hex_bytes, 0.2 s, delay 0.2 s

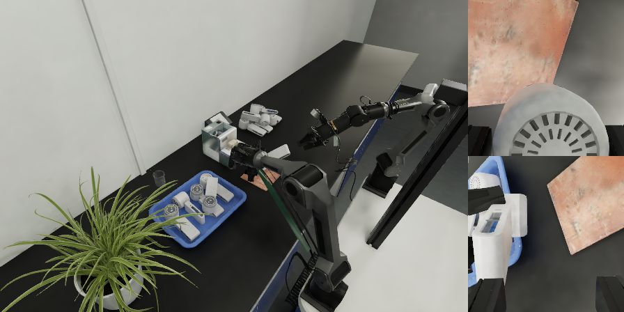R 278 627 815, -73 67 8, 63 64 44, 39. L 107 708 796, 34 73 59, 19 -67 72, 57. Camera 842, 0 64 77, 100 0 0

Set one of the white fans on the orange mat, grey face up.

7E67E48167F77E58229907E37FA8267DE7EC831D51
